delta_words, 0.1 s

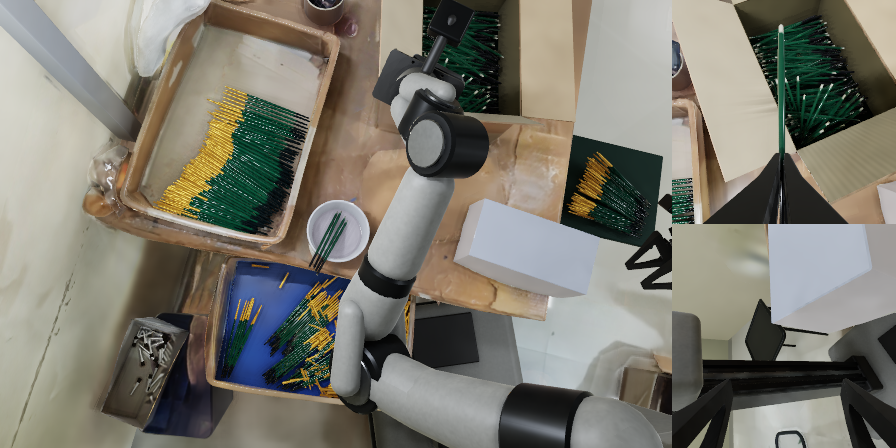R 579 827 56, -81 45 -38, 22 83 52, 69. L 166 652 321, 31 76 58, 89 -2 -45, 2. Camera 940, 6 98 16, 100 -6 0

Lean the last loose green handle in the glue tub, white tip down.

R right 0 open 1 L left 44 down 8 near 37 tipnear 1 cw 1 tipleft 1 close 2
